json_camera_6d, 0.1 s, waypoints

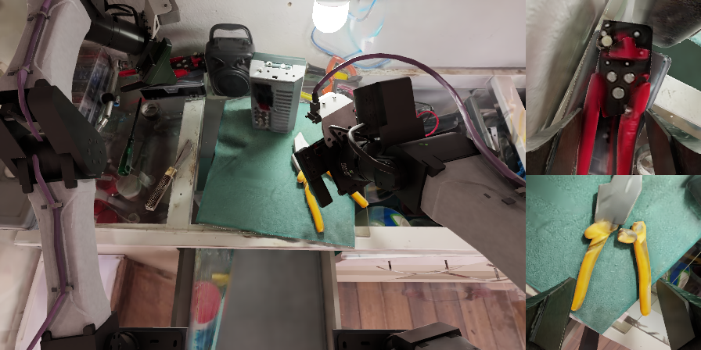R 128 3 543, -29 -6 95, 84 -49 22, 86. L -215 -246 660, 63 0 77, 42 84 -34, 64. Camera 568, 0 -41 -91
{"right": {"position": [0.128, 0.003, 0.543], "rotation": [-0.458, -0.867, -0.197, 0.840, -0.494, 0.223], "gripper": 0.086}, "left": {"position": [-0.215, -0.246, 0.660], "rotation": [0.648, -0.544, -0.532, 0.422, 0.839, -0.344], "gripper": 0.064}}

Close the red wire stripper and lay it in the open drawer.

{"right": {"position": [0.128, 0.002, 0.544], "rotation": [-0.467, -0.861, -0.200, 0.834, -0.505, 0.224], "gripper": 0.087}, "left": {"position": [-0.215, -0.246, 0.659], "rotation": [0.646, -0.538, -0.542, 0.419, 0.843, -0.337], "gripper": 0.023}}
